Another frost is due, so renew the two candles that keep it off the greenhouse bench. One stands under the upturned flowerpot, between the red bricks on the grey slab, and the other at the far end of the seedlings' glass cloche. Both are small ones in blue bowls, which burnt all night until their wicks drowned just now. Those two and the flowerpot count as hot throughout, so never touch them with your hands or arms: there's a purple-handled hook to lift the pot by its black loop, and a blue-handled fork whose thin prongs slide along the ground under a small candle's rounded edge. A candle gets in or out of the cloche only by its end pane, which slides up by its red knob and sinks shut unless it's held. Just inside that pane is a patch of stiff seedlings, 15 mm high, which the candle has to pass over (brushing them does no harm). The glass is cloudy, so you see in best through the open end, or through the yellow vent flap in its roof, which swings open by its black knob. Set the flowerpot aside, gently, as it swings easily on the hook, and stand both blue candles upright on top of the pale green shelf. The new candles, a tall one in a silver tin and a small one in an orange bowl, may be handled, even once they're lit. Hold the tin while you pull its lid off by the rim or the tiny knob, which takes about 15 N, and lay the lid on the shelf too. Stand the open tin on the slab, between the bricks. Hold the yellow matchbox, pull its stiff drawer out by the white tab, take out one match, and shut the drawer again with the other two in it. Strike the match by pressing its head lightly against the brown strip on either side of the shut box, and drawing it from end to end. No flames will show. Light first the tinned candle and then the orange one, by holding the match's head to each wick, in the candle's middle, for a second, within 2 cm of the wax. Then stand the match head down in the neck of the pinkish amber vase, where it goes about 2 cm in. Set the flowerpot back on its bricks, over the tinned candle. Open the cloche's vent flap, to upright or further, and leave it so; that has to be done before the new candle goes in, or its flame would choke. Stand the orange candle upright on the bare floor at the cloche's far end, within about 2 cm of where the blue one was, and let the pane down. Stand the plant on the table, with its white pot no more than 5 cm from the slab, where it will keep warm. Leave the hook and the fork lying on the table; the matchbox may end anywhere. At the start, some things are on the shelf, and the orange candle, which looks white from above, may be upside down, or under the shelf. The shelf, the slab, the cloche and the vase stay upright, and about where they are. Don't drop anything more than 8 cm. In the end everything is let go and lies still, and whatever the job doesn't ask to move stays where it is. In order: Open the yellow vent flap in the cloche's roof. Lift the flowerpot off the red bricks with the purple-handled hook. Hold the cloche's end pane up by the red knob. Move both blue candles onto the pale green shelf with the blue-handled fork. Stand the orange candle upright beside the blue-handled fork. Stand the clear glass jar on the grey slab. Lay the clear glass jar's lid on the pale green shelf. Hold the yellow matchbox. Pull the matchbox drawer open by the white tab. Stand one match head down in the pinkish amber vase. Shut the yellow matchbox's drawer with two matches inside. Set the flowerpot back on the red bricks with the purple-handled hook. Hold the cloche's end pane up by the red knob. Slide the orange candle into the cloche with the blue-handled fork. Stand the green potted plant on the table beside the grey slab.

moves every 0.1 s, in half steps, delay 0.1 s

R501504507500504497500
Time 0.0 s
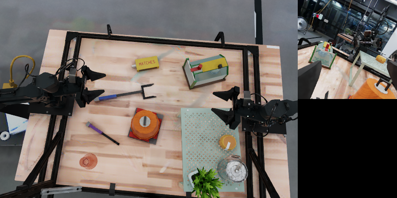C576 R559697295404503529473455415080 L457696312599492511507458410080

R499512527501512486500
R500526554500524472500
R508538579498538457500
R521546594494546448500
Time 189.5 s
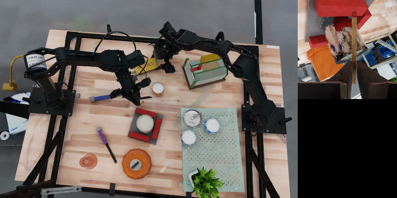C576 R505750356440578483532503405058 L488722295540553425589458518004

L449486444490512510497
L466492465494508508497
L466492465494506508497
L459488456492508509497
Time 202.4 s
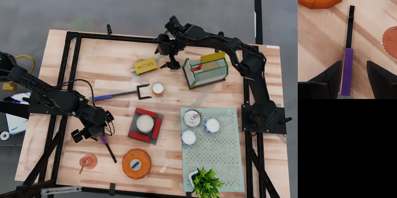C576 R510743357440578483531503405076 L446741263527580447416492446030

L504506502506512482500
L503504503504506489500
hold
hold
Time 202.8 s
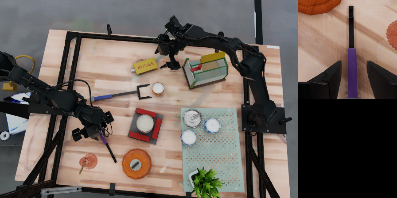C576 R510743357440578483531503405076 L446742264530579447413501451030

hold
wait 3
L505514493500500500507
L510526487500500500507
L507520489
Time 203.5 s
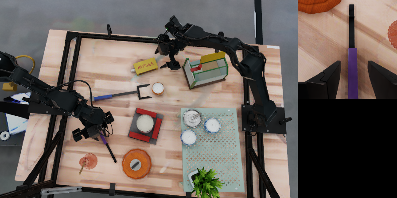C576 R510743357440578483531503405076 L447744263530579447413500451034

L504516492
L504520492
L505518491
L505512493
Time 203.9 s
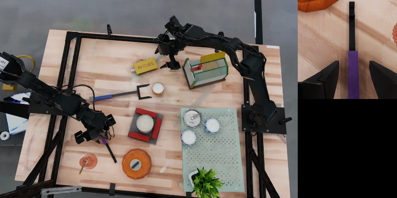C576 R510743357440578483531503405076 L448748261531579447413501451036

L503510495
L502510496
L502510496
L503508495
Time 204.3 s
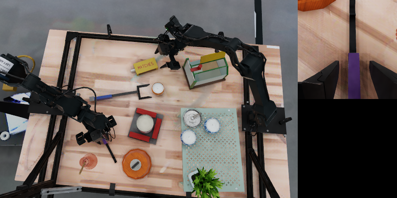C576 R510743357440578483531503405076 L448749260531579447413501451036

L502510496
L502510496
L502506496
hold
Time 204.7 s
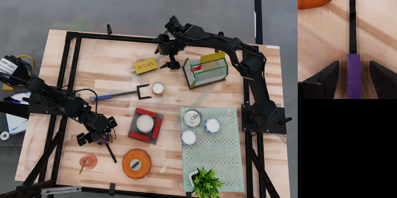C576 R510743357440578483531503405076 L449751259531579447413501451036

hold
hold
hold
L500500500500500500464
L500500500500500500464
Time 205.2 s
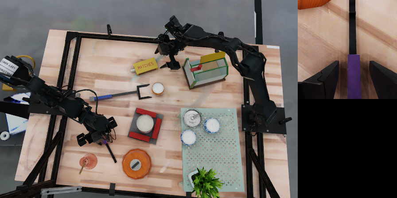C576 R510743357440578483531503405076 L449751259530579447413501451024

L500502500500500500477
L500500500500500500489
L500500500500500500488
L500500500500500500488
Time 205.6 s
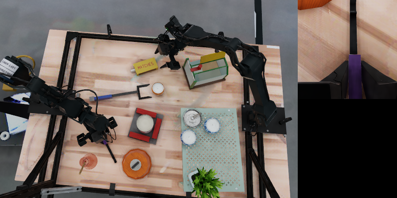C576 R510743357440578483531503405076 L449751259531579447413501451013

L500480500
L498462501
L502438506
L503426510499498498490
L506414516500494500490
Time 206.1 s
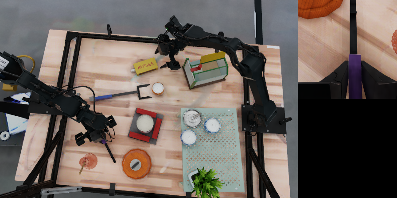C576 R510743357440578483531503405076 L449741260531579447414500450013

L505408519500492500490
L511402514499486498490
L518402509500480500490
L535436502500480500490
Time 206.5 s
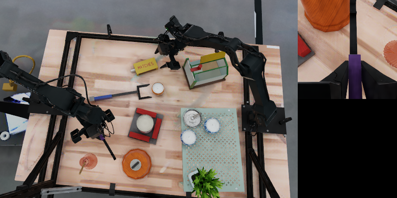C576 R510743357440578483531503405076 L451725262534579449417500444013

L544474500500486500490
L543494498499492498490
L533494499499494498490
L523494499500494500490
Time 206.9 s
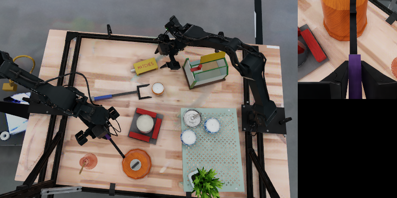C576 R510743357440578483531503405076 L459719262539579453423501437013

L517502496
L513508494
L511510494
L508508494
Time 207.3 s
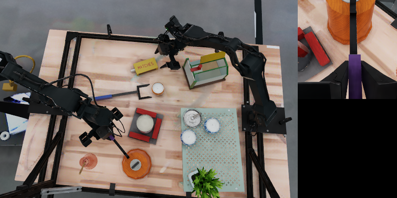C576 R510743357440578483531503405076 L462720261540579454424501435013

L506506495
L506506495
L506506495
L507506496
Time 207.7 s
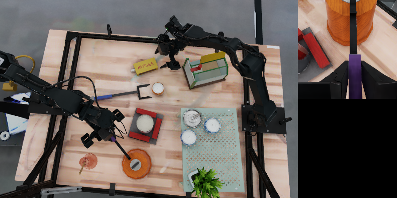C576 R510743357440578483531503405076 L463722260540579454424501435013

L506502498
hold
hold
hold
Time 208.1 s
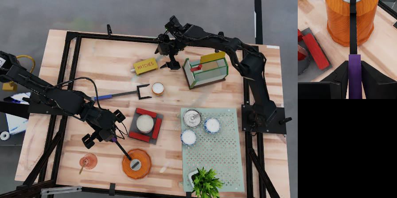C576 R510743357440578483531503405076 L464722260540579454424501435013

hold
L510500490
L518500480
L524498472497500500490
L526496471
L525498474
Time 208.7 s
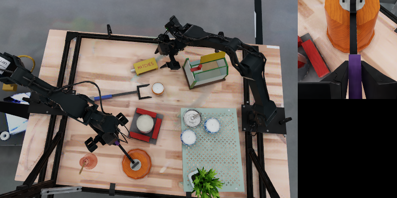C576 R510743357440578483531503405076 L467722256540579454424500435013

L521498475
L511492485
L505486496
L500478500
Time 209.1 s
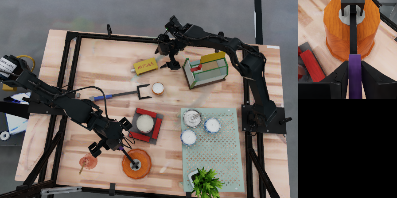C576 R510743357440578483531503405076 L471721252540579453424500435013

L500472500
L498462501498498501490
L497454503498496501490
L495444504499492498490
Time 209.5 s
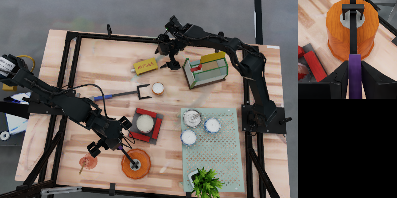C576 R510743357440578483531503405076 L470714252539579454425499434013

L494442505499492498490
L492440509500488500490
L492438512500486500490
L491442518500484500490
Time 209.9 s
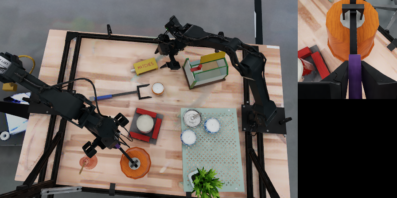C576 R510743357440578483531503405076 L469704253542580457429499430013

L493444524497482500490
L497448528497480500490
L502452534499478498490
L506460539500480500490
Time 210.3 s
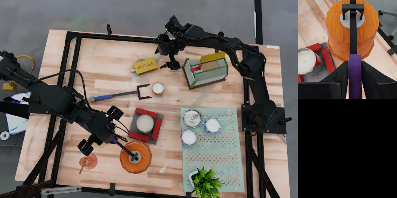C576 R510743357440578483531503405076 L469692259548579463440499420013

L508466545500478500490
L511476548500478500490
L511482548499480498490
L514490551499478498490
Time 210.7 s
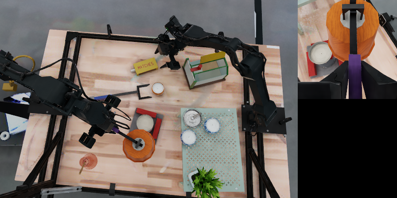C576 R510743357440578483531503405076 L471687268553579471453499412013

L512496550500480500490
L508500532500488500490
L504504527500490500490
L503506526500490500490
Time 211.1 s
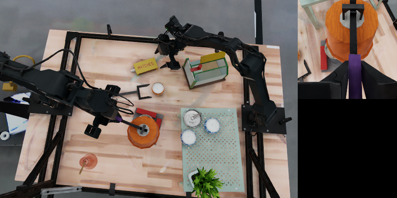C576 R510743357440578483531503405076 L473687275556580477462500407013

L504506527500488500490
L504502515499494498490
L503502513499494498490
L501504514500494500490
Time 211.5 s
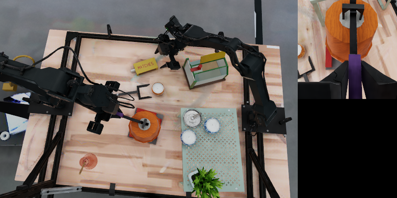C576 R510743357440578483531503405076 L473688279557579480468499405013

L500504513
L500504510502496499490
L501504507
L501504507499496498490
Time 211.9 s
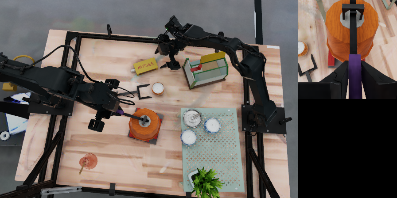C576 R510743357440578483531503405076 L473690281558580482471500404013

L501502507
L501504507500496500490
L502502506
hold
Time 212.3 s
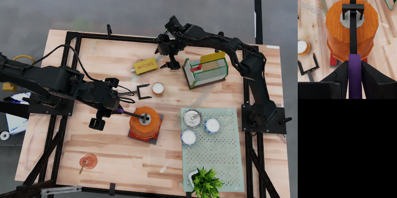C576 R510743357440578483531503405076 L473690283558579483473500404013

hold
hold
hold
hold
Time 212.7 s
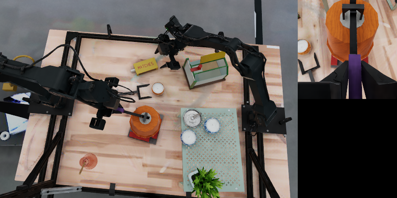C576 R510743357440578483531503405076 L474690283558580484473500404013

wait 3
L500518500
L502538499
L500550500
L502550499
L499552498
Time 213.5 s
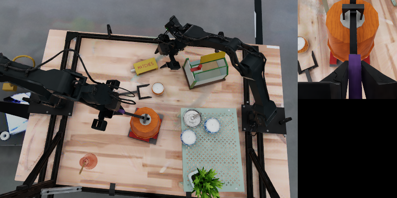C576 R510743357440578483531503405076 L474699283558580484473500404013

L500552500
L500548500
L500544500
L502532499
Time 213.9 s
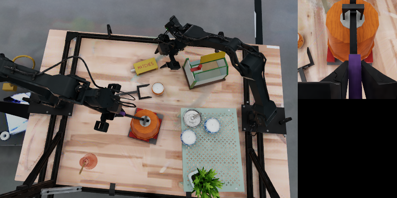C576 R510743357440578483531503405076 L473708283558580484473500404013

L500522500
L497522500
L496528501
L472522507
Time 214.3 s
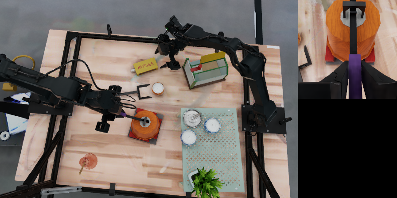C576 R510743357440578483531503405076 L473714283559579484473500404013

L452508514
L440498518498494501490
L441494523498488501490
L449494523498474501490
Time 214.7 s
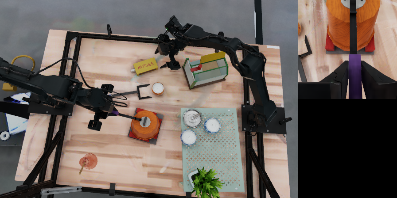C576 R510743357440578483531503405076 L464714286559579484475500403013

L455496524498464501490
L463514515498460501490
L472530507498460501490
L482554500498460501490
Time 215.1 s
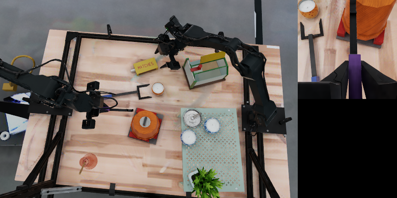C576 R510743357440578483531503405076 L456714289561579499498500400013

L488566495498460501490
L491576492498464501490
L495574494498468501490
L495560497500476500490
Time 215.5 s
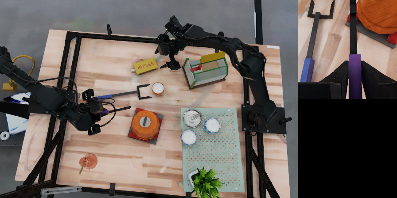C576 R510743357440578483531503405076 L454729288559579516527500404013

L493560501500476500490
L491564505498476501490
L489560506498478501490
L493540504500486500490
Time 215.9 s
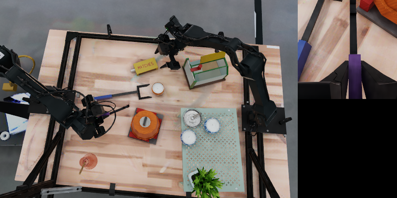C576 R510743357440578483531503405076 L452740289555580525542499409013

L494532502500492500490
L497530503
L497530503
L497524503500498500490
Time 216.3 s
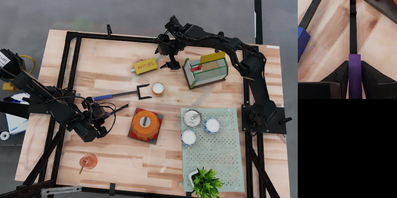C576 R510743357440578483531503405076 L451746289555579527545499411013

L497520503
L498514501
L498512501
L497512503
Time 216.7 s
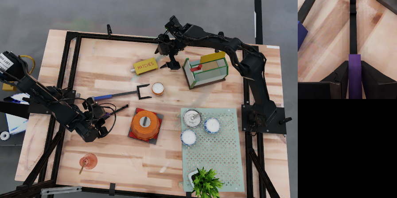C576 R510743357440578483531503405076 L451749289554579527546499411013

L497512503
L498510501
L500510503
L498508501
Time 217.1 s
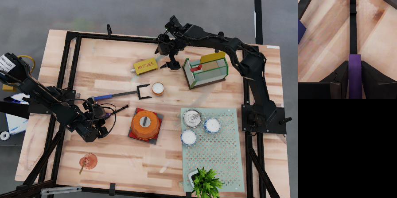C576 R510743357440578483531503405076 L451751290554579527546499411013

L498504501
L497504503
hold
hold
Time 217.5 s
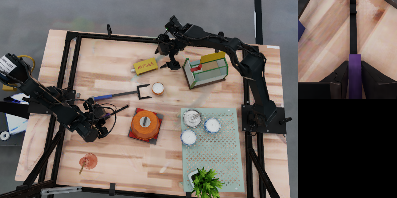C576 R510743357440578483531503405076 L451751290555579527546499411013

L497502503
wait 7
R505490496500508500460 L500502500501498502524
R510482490498516501460 L500500500501498502524
R510484490498514501472 L502500499500500500520
